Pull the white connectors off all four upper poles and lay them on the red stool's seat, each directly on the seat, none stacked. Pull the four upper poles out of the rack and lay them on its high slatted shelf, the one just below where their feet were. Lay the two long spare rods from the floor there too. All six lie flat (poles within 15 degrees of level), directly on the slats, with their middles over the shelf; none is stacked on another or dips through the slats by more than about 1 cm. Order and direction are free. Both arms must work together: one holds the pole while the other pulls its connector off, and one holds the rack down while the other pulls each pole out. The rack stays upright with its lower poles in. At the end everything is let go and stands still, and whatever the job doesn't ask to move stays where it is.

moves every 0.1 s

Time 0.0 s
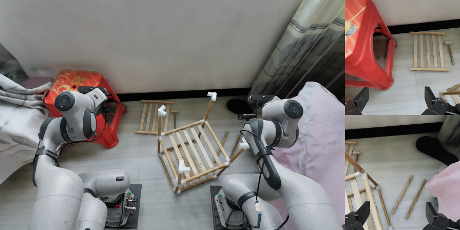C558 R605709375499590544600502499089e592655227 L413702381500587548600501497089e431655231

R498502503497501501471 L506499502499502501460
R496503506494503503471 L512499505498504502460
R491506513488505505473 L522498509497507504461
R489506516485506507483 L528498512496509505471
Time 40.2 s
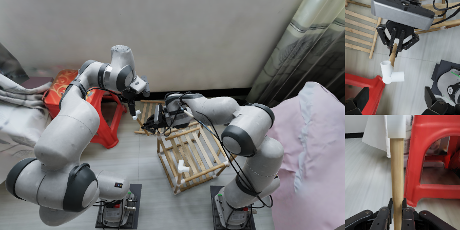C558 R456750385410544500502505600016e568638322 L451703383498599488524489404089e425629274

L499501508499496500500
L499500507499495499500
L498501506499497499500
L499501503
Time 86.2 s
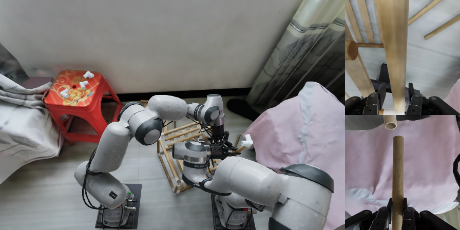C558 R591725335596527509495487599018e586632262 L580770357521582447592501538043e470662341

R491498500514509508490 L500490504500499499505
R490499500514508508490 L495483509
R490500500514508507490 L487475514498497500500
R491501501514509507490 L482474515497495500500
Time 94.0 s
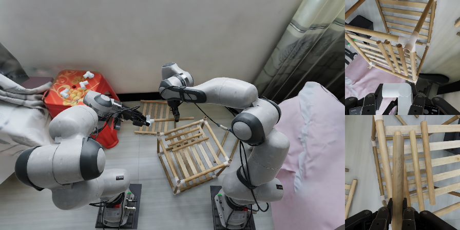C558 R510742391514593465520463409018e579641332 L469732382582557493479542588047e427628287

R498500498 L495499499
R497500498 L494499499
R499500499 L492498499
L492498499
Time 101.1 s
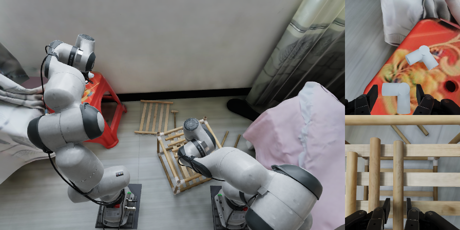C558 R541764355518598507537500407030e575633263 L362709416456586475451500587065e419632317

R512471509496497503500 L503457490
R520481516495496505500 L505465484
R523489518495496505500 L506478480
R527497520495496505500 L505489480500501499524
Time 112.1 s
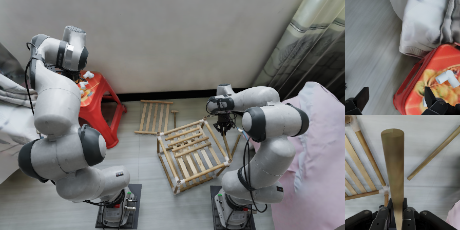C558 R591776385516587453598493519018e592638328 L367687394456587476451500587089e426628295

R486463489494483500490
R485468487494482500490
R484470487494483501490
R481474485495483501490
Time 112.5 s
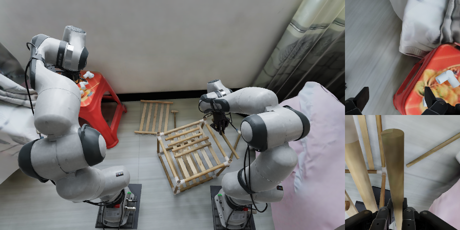C558 R584763380528583451589496545018e587634320 L367687394456587476451500587089e426628295

R481477484495483502490
R479483483496482502490
R477487483496482501490
R475491481497482501490
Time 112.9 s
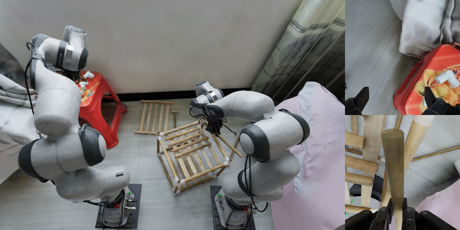C558 R574756373539580455574501568018e583631312 L367687394456587476451500587089e426628295

R475492480497483501490
R476494480498484501490
R475495480499483501490
R474497479499483501490
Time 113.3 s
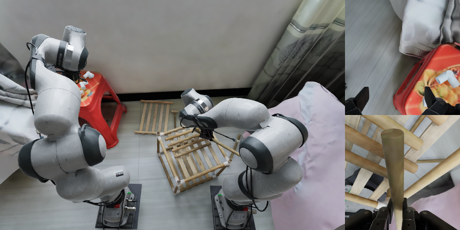C558 R564753364549579465554504584018e580630304 L367687394456587476451500587089e426628295

R476497479500483501490
R476498480500483501490
R475498479500482501490
R476499479501482501490
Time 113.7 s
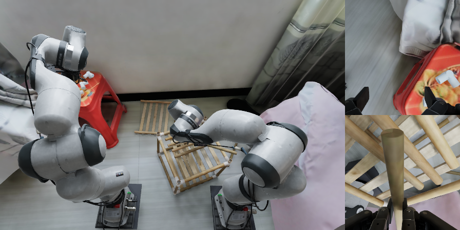C558 R553752356557580479529504596018e578629295 L367687394456587476451500587089e426628295

R477500480501482501490
R479501482501482501490
R479501483501482501490
R481502484501482501490
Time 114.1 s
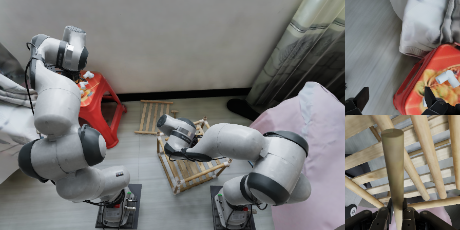C558 R544752348560580497502503600018e578629286 L367687394456587476451500587089e426628295

R482503484501482501490
R483506487501482502490
R484507488501482502490
R488511491501485502490
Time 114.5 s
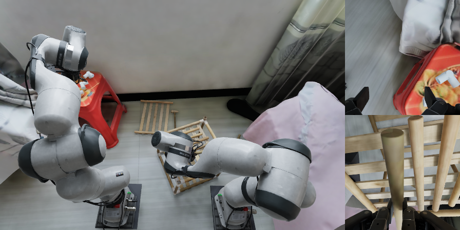C558 R537754343557581514475501597018e579629279 L367687394456587476451500587089e426628295

R490513492500488501490
R493515496500492501490e498499509
R494515498500495501490
R496514499
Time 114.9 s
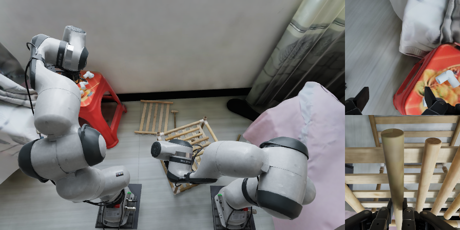C558 R535760341555581521465500594018e579629281 L367687394456587476451500587089e426628295

R497512500
R497507500
R497507500500499500490
R497506500
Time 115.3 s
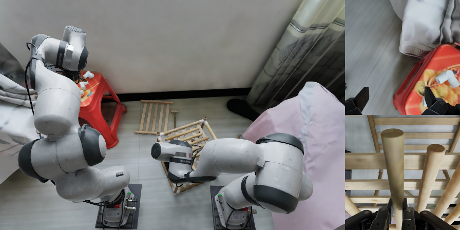C558 R535763341555581521464500593018e577629284 L367687394456587476451500587089e426628295

R497508499
R498508500
R498508500
R498506500
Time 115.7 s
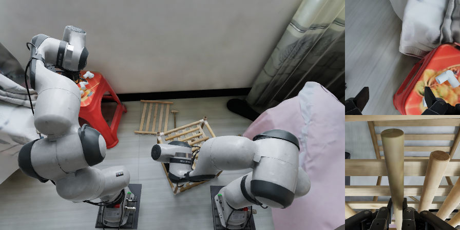C558 R535766341555581521464500593018e576629287 L367687394456587476451500587089e426628295

R497503500499499501514
R497501500499499501512
R498501500500500501512
R499501500500500500505
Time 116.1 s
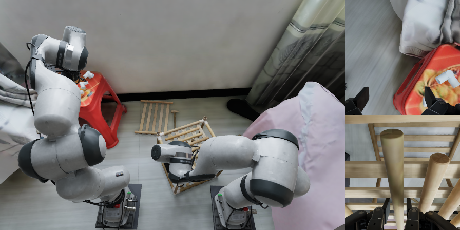C558 R534767341554581521463500593030e575629287 L367687394456587476451500587089e426628295

hold
hold
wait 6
R501491500
R502482501500502500500
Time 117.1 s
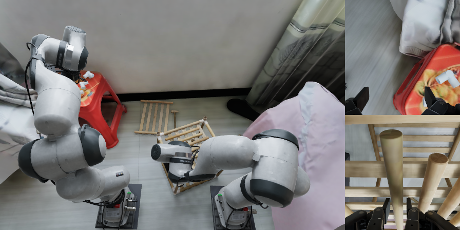C558 R534765341554581521464500593030e576629286 L367687394456587476451500587089e426628295

R509473505499507501500
R515472508499510501500
R523481514498514500500
R526491516498516500500
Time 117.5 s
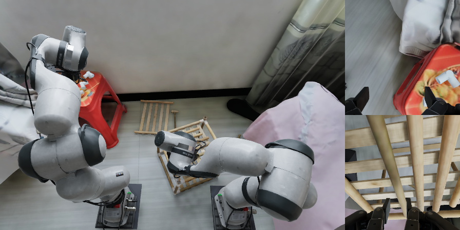C558 R542755346557582511481501598030e580629280 L367687394456587476451500587089e426628295

R527499519498517501500
R526501518499516501500
R525501516499515500500
R525501517499515500500
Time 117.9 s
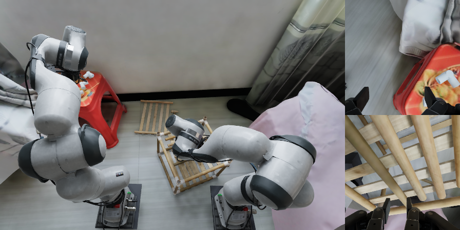C558 R554756353557582495506502600030e580628285 L367687394456587476451500587089e426628295

R526502519499515501500
R527502519499515501500
R526502518499515500500
R525502518499514500500
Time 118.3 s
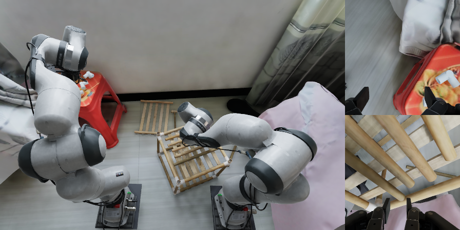C558 R566757361553582481529504596030e581628292 L367687394456587476451500587089e426628295

R526503519499514501530
R527503519500515501530
R526503518499515501528
R525504518499514500518
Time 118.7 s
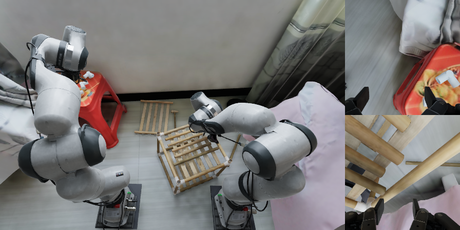C558 R578758368546583469550505587055e583629301 L367687394456587476451500587089e426628295

R525506518499515500509
R525507518500515501500
R524510518500515501500
R522512518500515500500
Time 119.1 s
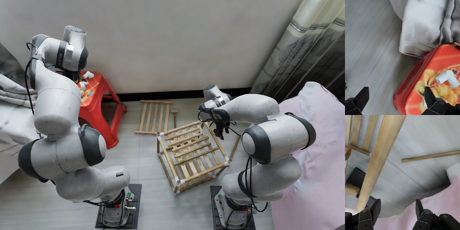C558 R590762375538583459569505573060e586631312 L367687394456587476451500587089e426628295

R520516517500516500500
R520517517500516500500
R520518517500515500500
R518520516500514499500
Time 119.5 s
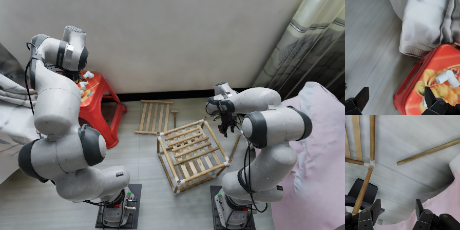C558 R599770382528583451584504554060e591636324 L367687394456587476451500587089e426628295

R516522516501514499500
R517522516501514499500
R517522516500514498500
R515524516499514497500
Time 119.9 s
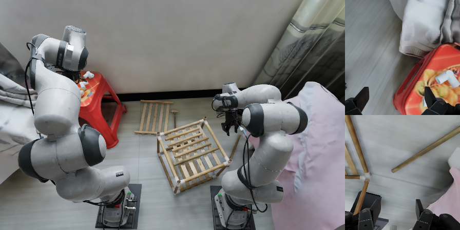C558 R608780388519582446594501535060e596643335 L367687394456587476451500587089e426628295

R514525515499513497500
R515523515499513497500
R515523515500514497500
R515524515499514497500
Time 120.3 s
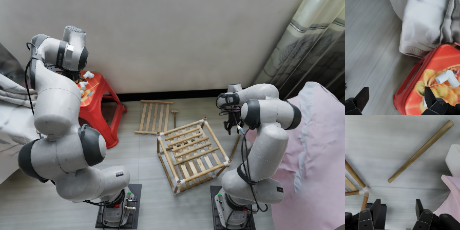C558 R615791393512581442599496515060e600653346 L367687394456587476451500587089e426628295

R514525514499513497500
R515524515499513497500
R515523515500513497500
R515522514500513497500
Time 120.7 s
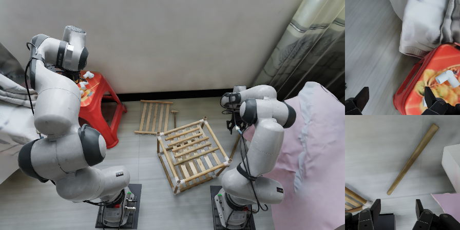C558 R622802399504580440599491494060e604664355 L367687394456587476451500587089e426628295

R514521511500512498500
R513520510500511498500
R512517508500510498500
R511516507499509498500
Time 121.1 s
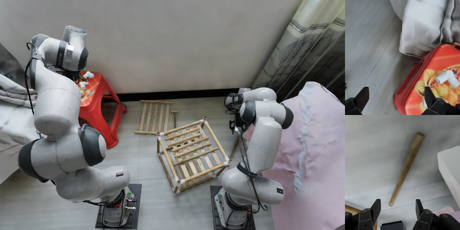C558 R628811401497579439597487478060e609673359 L367687394456587476451500587089e426628295

R510514505499509498500
R509514505500509499500
R507512504501508499500
R507511504501507499500
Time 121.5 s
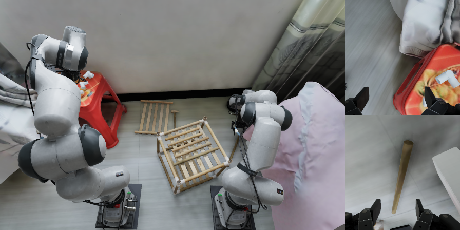C558 R633817402491579440593485466060e612679361 L367687394456587476451500587089e426628295

R505510503500506499500
R505509503500505499500
R503505502500503500500
R501503502500503500500
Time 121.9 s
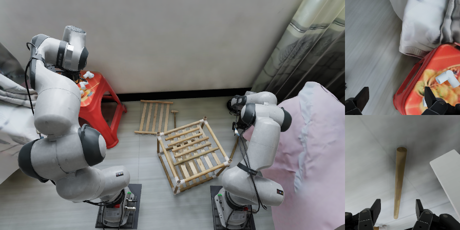C558 R635820403488579440590484460060e614683362 L367687394456587476451500587089e426628295

R501503502500503499500
R503504502500503499500
R503505502500503500500
R503505502500504500500
